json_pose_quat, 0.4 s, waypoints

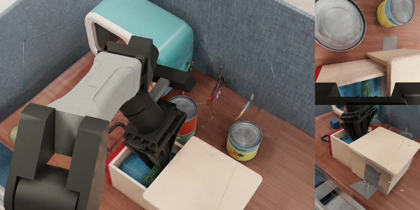R 278 55 73, 16 -40 -90, 0 -91 41, 29. Camera -11 -175 849, 43 34 -84, 62 -78 0
{"arm": {"position": [0.278, 0.055, 0.073], "rotation": [0.209, 0.974, 0.018, 0.081], "gripper": 0.029}}

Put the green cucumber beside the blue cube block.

{"arm": {"position": [0.277, 0.054, 0.071], "rotation": [0.212, 0.974, 0.020, 0.076]}}
